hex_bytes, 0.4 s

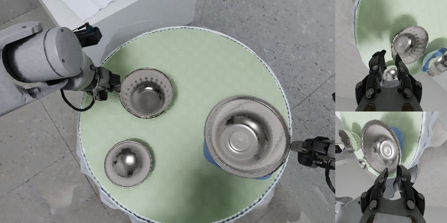R 287 567 121, -41 85 33, 83 50 -25, 23. L -138 591 279, 23 95 22, 97 -25 6, 23. Camera 715, 0 94 34, 100 0 0

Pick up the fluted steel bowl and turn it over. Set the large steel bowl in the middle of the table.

83E8938587D782681AD0B800800800800800800D15
